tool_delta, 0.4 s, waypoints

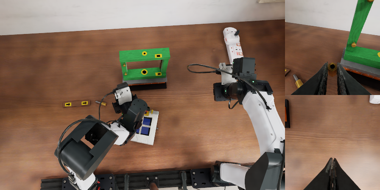R 303 766 308, -3 94 35, 100 0 8, 0. L -100 813 339, -36 28 89, 93 1 37, 16. Camera 909, 0 93 36, 100 1 0

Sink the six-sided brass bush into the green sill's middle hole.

R500500500500500500500 L529606489468501508493
